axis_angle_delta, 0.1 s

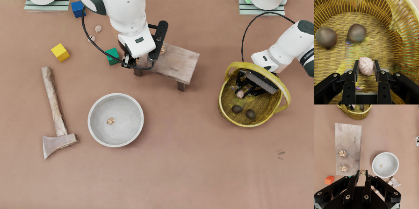R 477 -42 276, 0 -2 -100, 97 -25 0, 26. L 486 377 29, 31 -37 -88, -50 -85 18, 33. Camera 873 49 1033, -31 -2 -95, -3 100 -1

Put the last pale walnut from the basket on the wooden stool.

right position: 7.4 -2.9 -4.9; rotation: 0.96 0.27 -0.11 5.8; gripper: 0.0
left position: -0.8 0.6 1.1; gripper: 0.0
